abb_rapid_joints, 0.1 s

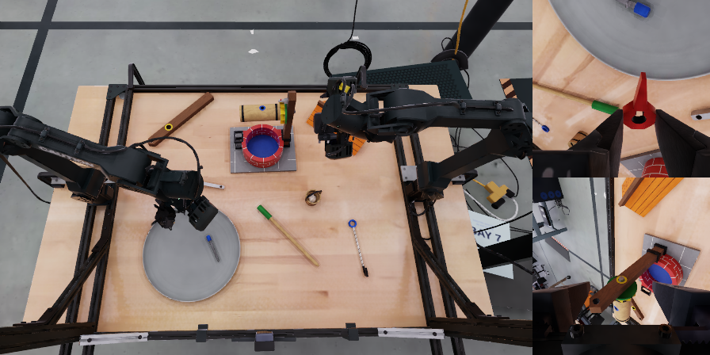R joints -5 80 75 -56 34 -23, 122 -152 247, 60 36 -72, -76 -2 -65, 79. L joints -14 79 54 -38 -3 121, -70 141 125, -6 -45 -89, 68 64 -37, 22. Camera -304 6 933, 36 -2 -93, -2 -100 2
T_ROB_R: MoveAbsJ [-4.9,80.2,74.5,-56.4,33.7,-23.3], vmax, fine, tool0;
T_ROB_R: g_MoveTo 79.1;
T_ROB_L: MoveAbsJ [-13.5,78.8,54.3,-38.3,-3.1,120.8], vmax, fine, tool0;
T_ROB_L: g_MoveTo 21.8;

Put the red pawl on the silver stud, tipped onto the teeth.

T_ROB_R: g_MoveTo 79.8;
T_ROB_L: MoveAbsJ [-2.6,67.2,54.2,-44.3,2.5,110.0], vmax, fine, tool0;
T_ROB_L: g_MoveTo 0.0;
